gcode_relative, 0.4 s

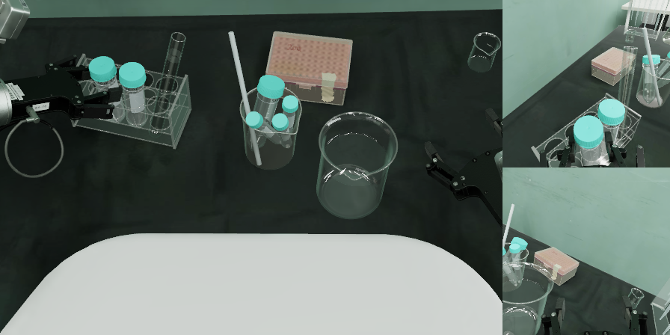R 505 -233 148, 93 35 -9, 36 -87 33, 71. L 631 205 89, 52 -77 -38, -81 -58 6, 38. Camera -16 1 839, 57 1 -82, 1 -100 0

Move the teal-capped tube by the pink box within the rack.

T2 G91 G1 X-8.1 Y10.7 Z4.5 A0.0 B-0.1 C0.0 S38.8
